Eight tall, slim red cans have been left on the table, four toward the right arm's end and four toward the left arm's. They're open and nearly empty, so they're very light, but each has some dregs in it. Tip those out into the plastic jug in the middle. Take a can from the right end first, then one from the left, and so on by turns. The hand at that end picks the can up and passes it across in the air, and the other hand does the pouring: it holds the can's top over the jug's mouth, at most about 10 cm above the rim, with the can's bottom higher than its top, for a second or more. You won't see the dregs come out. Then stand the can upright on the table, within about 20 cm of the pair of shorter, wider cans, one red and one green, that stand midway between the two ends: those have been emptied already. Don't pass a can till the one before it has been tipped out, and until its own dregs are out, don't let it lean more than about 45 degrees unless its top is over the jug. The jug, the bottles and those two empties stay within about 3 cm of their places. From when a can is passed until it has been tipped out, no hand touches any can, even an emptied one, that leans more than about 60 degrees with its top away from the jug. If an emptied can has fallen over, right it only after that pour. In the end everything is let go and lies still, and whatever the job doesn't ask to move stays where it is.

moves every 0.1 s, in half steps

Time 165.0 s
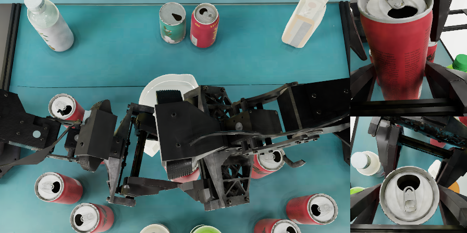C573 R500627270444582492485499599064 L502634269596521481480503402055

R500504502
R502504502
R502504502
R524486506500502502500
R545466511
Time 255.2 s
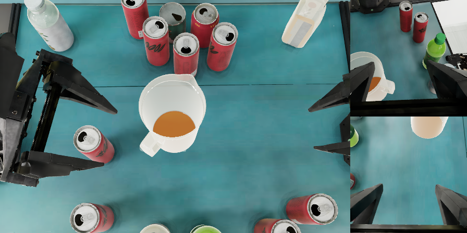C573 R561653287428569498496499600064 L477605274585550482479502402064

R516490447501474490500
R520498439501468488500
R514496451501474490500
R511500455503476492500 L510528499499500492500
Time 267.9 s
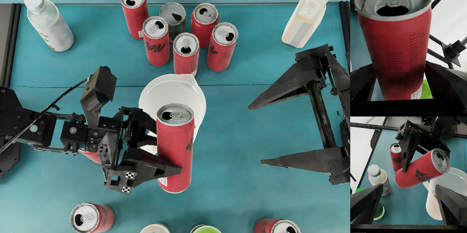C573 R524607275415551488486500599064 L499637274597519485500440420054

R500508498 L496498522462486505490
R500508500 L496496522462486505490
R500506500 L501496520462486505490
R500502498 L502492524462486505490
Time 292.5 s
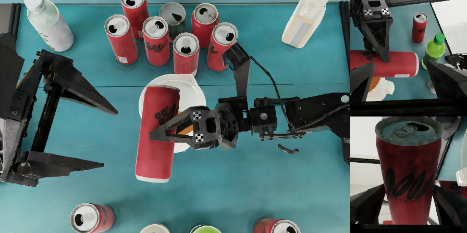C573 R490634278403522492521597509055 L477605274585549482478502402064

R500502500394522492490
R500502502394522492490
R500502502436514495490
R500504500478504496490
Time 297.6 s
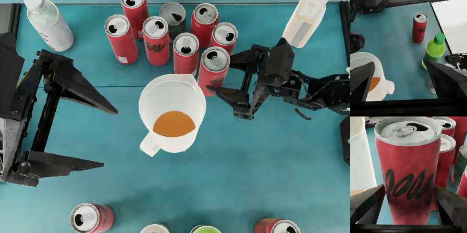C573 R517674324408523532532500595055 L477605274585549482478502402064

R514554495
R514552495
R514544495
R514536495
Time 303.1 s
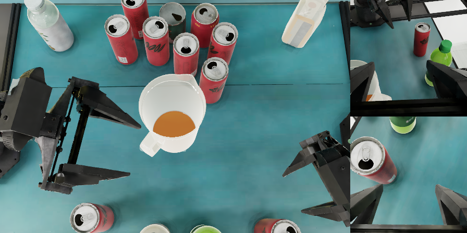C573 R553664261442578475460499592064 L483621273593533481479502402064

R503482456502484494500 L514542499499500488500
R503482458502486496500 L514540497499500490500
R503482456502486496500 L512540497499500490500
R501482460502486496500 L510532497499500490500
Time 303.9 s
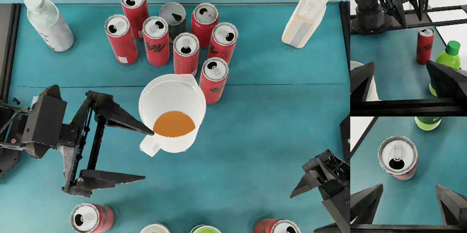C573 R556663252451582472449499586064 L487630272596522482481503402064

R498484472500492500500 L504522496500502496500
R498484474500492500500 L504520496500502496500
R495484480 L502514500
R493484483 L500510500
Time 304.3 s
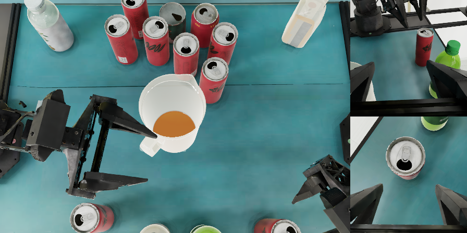C573 R557663251452583471446499584064 L488632272596520481480503402064

R491484487 L498506500
R491486487 L498506500
R493486487 L498506500
R493486487 L498506500
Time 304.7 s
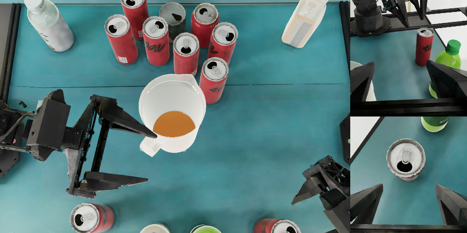C573 R557662250452583471446499584064 L488633272596520481480503402064

R495488490 L498506500
R496494494
R498498498
hold
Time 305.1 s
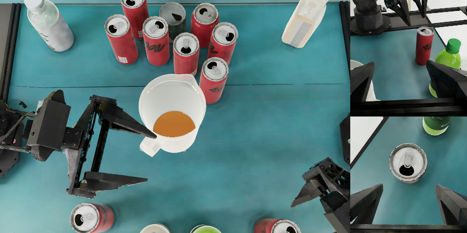C573 R556661249452582470445499584064 L488633272596520481480503402064

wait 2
R492518493
R485538487
R479552482
R479560484
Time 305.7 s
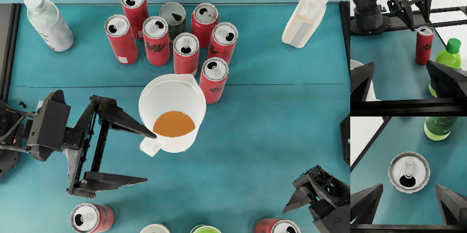C573 R552666246452582469445499583064 L488633272596520481480503402064

R483558489
R487552491
R490544495
R492538497
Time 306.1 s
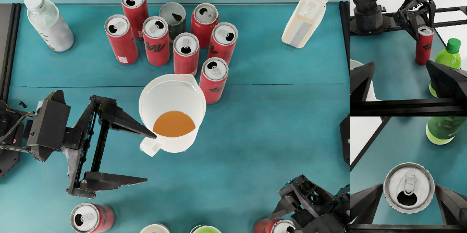C573 R549673243452582469445499583064 L488633272596520481480503402064

R498530500
R500522502
R504516504500500498479
R506512506502500498479
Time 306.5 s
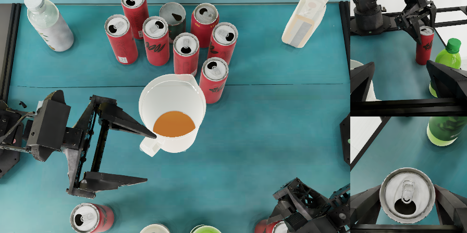C573 R547675242452582469445499583056 L488633272596520481480503402064

R505508508502502498487
R507510509502502496489
R507510509502500498489
R507510509502500498489
R506498506
R505488508
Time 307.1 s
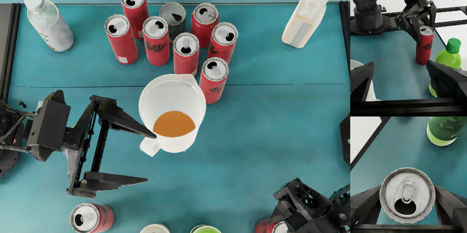C573 R548675243452582470445499583055 L488633272596520481480503402064

R499468510500504498490
R489450509
R469430514498510504490
R455416519496514506490
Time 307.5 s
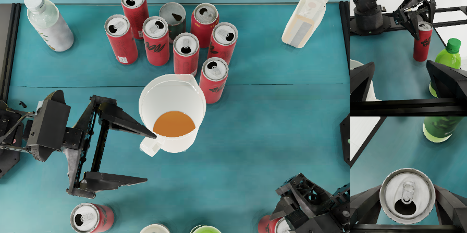C573 R547669245454584472447499585055 L488633272596520481480503402064

R434410531496522506490
R421406540496526506490
R410408548496528506490
R404412551498528504490
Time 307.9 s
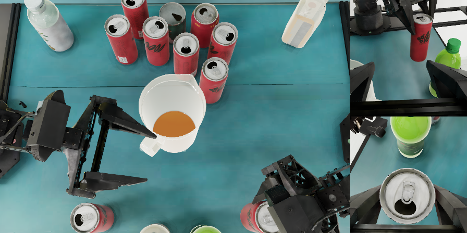C573 R535656251450584478459499591055 L488633272596520481480503402064

R402412553498528504490
R402412553498526504490
R402410555498524504490
R404410555498524504490
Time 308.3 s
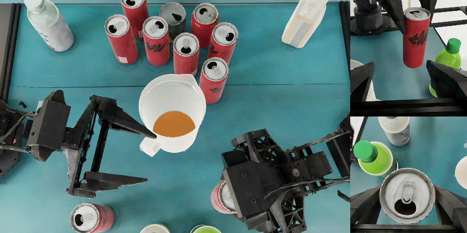C573 R519644260447584486473499596055 L488633272596520481480503402064

R408412553498522506490
R412414550498518506490
R420422546498516506490
R429426543498514506490
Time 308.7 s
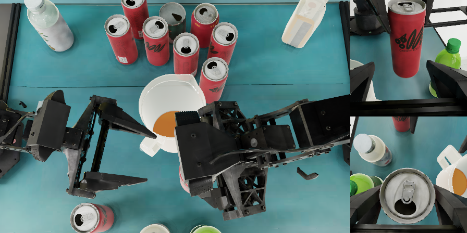C573 R505633268446584491483499598055 L488633272596520481480503402064

R456446527500510506490
R479462515500506506490
R491472507500502506490
R496474504498502506490
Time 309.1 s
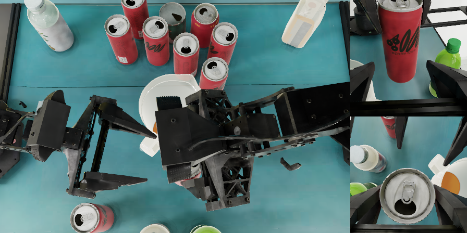C573 R502630270446584493485498599055 L488633272596520481480503402064

R496476504498502506490
R496476502498502506490
R498480504
R500486504
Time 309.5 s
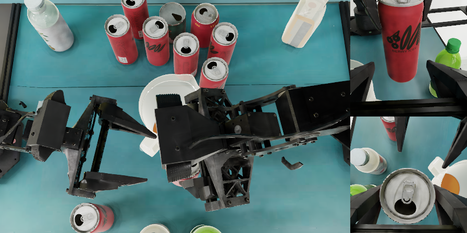C573 R501629270445583493485498599055 L488633272596520481480503402064

R500490504
R500490502
R502492500
R502494500
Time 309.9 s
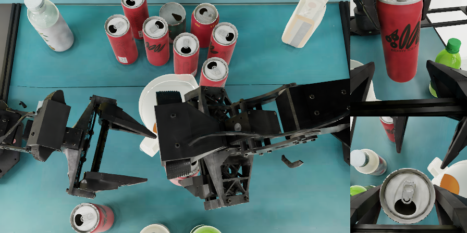C573 R501628270445583493486499599055 L488633272596520481480503402064

R502494500
hold
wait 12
L520498497
L541498493
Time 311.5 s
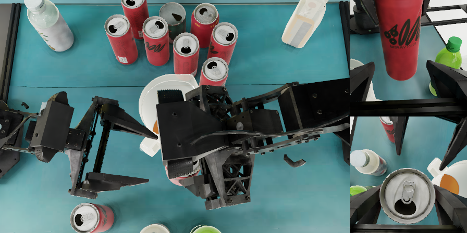C573 R501627270444583493486499599055 L489635272596521481480503402064

L555496492
L563492491
L557494492
L551492494
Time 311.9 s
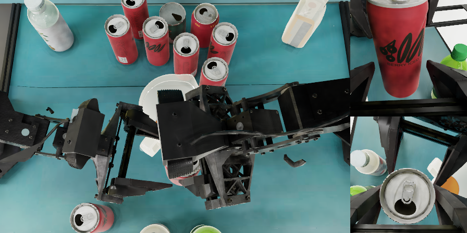C573 R501627270444583493486499599055 L497636270596522481479503402064

L538490495
L530486496
L520484499500498496479
L512484501500498496479
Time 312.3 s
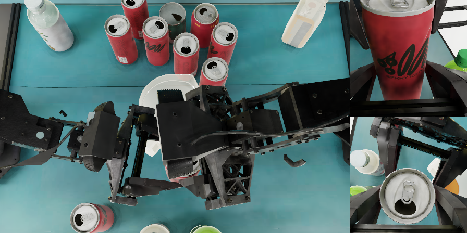C573 R501627270444583493486499599055 L502637270596522481480503402055

L506484498500500496487
L506484500500500496490
L506484500500500496490
L506482498500500496490
R500502500500500500514 L504482498
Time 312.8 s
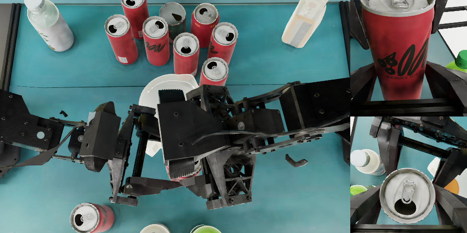C573 R501627270444583493486499599056 L503637270596522481480503402054

R498502502500500500510 L504484500
R498504502500500500508 L502490500
R500504502
R500506502
R500506502
R500506502
R524486506500500502500
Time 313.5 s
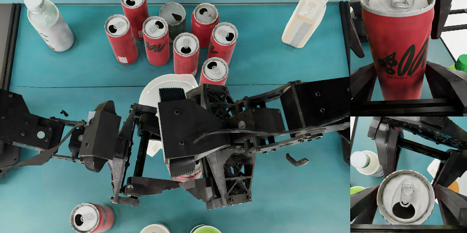C573 R501627270444582493486499599064 L503635269596521481480503402054

R546468507
R551460510500500506500
R557454510499500512500 L496500502492498501490
R563454511499500516500 L496504506484496503490
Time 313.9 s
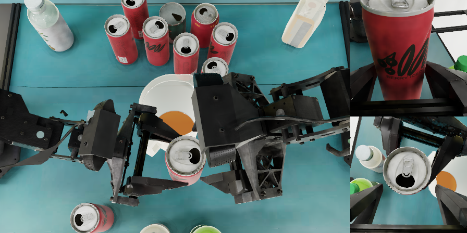C573 R509620272439579492486499599064 L503635269596520481481501402054

R557456510497500516500 L494506506484496503490
R552462508496498524500 L491510509476494504490
R550466508496498532500 L489512515467490508490
R546468507493500538500 L487514519461488509490
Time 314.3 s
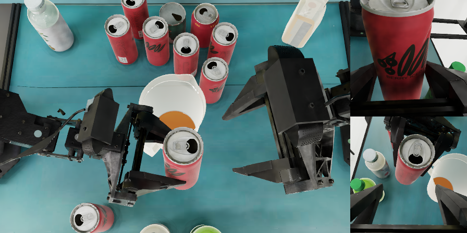C573 R518611274427568490486500599064 L502635270596519482485483403054

R542472507493500538500 L486514521459486509490
R532482504496500532500 L486516521459486507490
R526488504496500526500 L489514519459486507490
R514500501499498514500 L491512519459488507490
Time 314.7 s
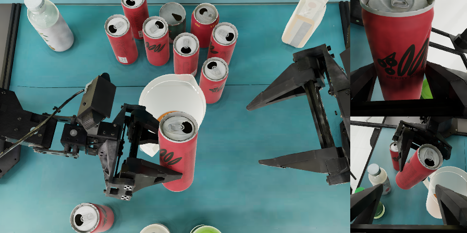C573 R524607275416552488486500599064 L500636272597518484492461408054

R504508498 L491510519459488509490
R498514498 L493510520461488507490
R496516498 L495510520461486507490
R496514500 L496508522461486507490
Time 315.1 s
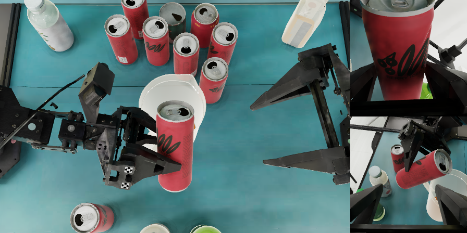C573 R525606275414549487486500599064 L499636275597518486501436423054

R496514498 L499504520459486507490
R496512500 L502502522459486509490
R496510500 L504500522461488509490
R496508498 L509496521464488505490
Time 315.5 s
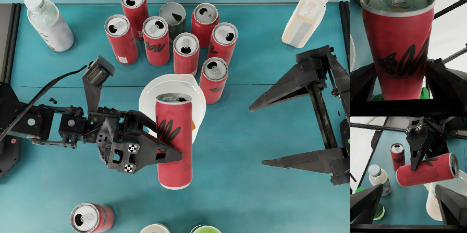C573 R524607275414550487485500599064 L499637278598519489509418443054

R498506500 L513488519470488502490
L511488515476490502490
L511490515476492502490
L513488515472490502490
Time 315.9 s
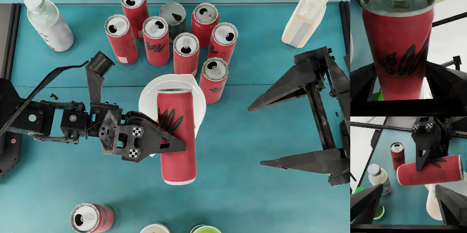C573 R524607275415550488485500599064 L500635279598518491513410459054

L513488517474490502490
L509492513441484506490
L507498509409480509490
L506500506393476508490
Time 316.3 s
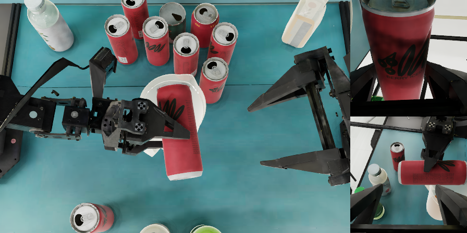C573 R524608275415550488485500599064 L501633281598518493519402504054

L506500504393476508490
L504502504433484505490
L504504504474494504490
L504504504
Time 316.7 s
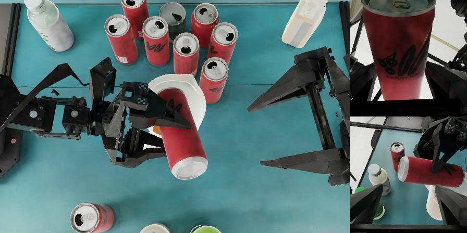C573 R524608275415550487485500599064 L501633280598518493519411541054

L504504504
L504504504
L504504506
L504504506
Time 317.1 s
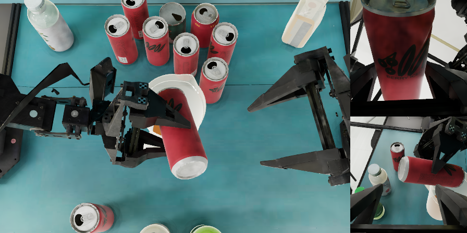C573 R524608275415550487485500599064 L501633281598518493519411541054

L504504502
L504502500
hold
hold
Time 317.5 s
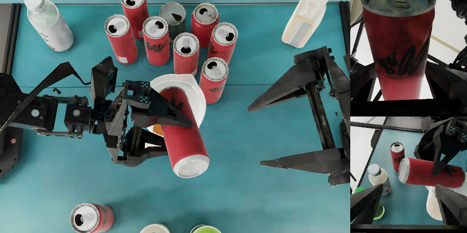C573 R524608275415550487485500599064 L502633281598519494520411541054

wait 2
L500500500540508497490
L500500500579516494490
L498500498607524492490
L498498496615526490490
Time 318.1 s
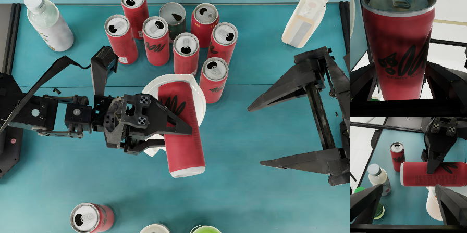C573 R524608275415550487485500599064 L502634282598519493518402490054

L500500496621528491490
L500498494621528491490
L490484521591514495490
L479470545556502496490
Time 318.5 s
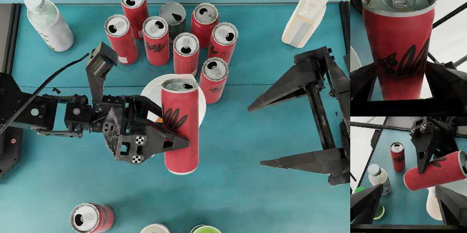C573 R524608275415550487485500599064 L501633283598520493509429430054

L481468543526496496490
L476474556526492498490
L471482562534492500490
L474488550526492502490
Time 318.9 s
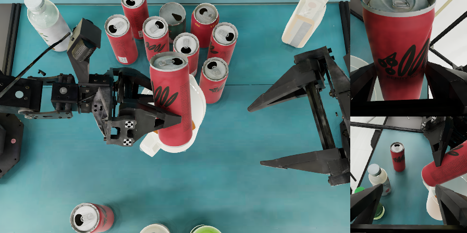C573 R524608275415550488485500599064 L498627293598519501511444418054

L472496556526490502490
L467500562532490504490
L472504550524492504490
L472506556524490504490
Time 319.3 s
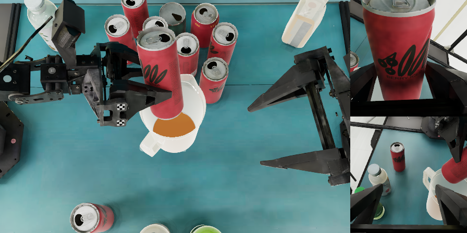C573 R524608275415550488485500599064 L494626302598519509516458411054

L467510562532490506490
L474510550524492506490
L472512554525490508490
L468516560531490510490
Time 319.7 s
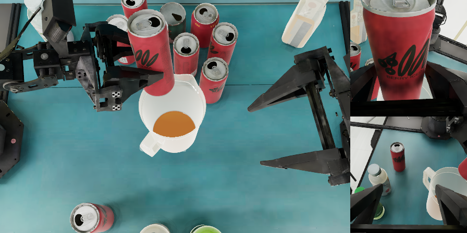C573 R524608275415550488485500599064 L490626311597519518522476406054

L474514548522490508490
L472524554521490510490
L470532558527490512490
L474528550521492512490
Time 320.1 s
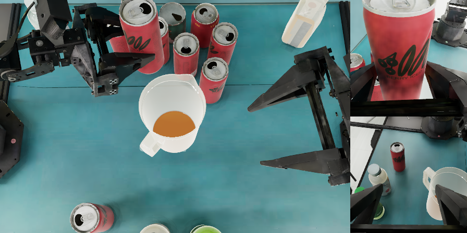C573 R524608275415550488485500599064 L486629321594521527529492405054

L479546537515492509490
L484570525511494509490
L484588525509494511490
L486594521505496508490
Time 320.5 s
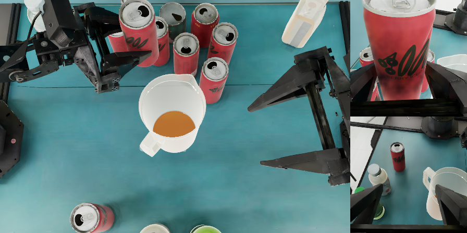C573 R524608275415550488485500599064 L484638326592522532532502405054

L489596511502498504490
L492598503
L492568501
L490568501
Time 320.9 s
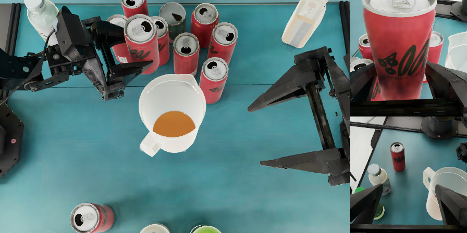C573 R524608275415550488485500599064 L484650328592522532532504405054

L490578499
L490596497
L490568497
L490566497
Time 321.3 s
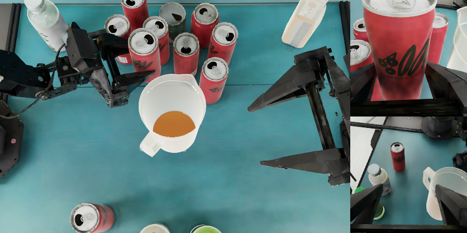C573 R524608275415550488485500599064 L484661328592522532532504405054

L488578497
L488586497
L488564497
L486554497
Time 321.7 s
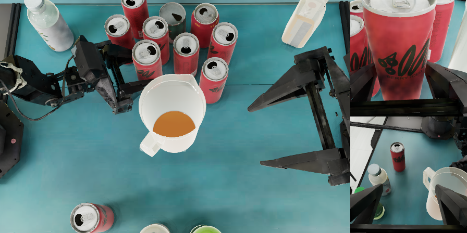C573 R524608275415550488485500599064 L484672328592522532532504405054

L486552497
L486548497
L486542497
L486534497
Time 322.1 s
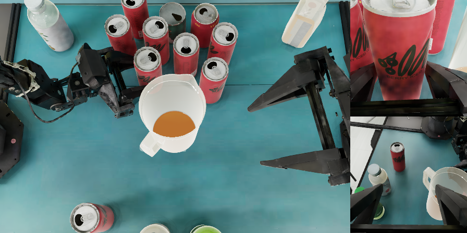C573 R524608275415550488485500599064 L484680328592523532532504405054

L488528497
L488522497
L488522497
L490520497
